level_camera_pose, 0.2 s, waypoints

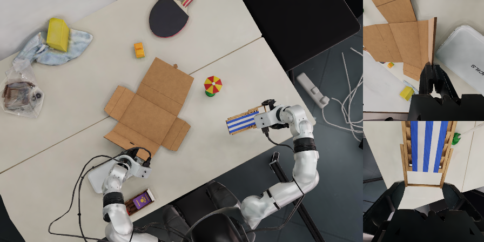R 302 1220 194, -27 95 16, -30 -25 92, 69. L -178 1271 63, 13 88 45, -44 46 -77, 2. Camera 1354, 0 99 14, 100 0 0
R576805299473595516470475592069 L455818266513588545456546423002

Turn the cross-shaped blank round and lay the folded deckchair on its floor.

R576805299473595516470475592058 L455818265516588544453546425000
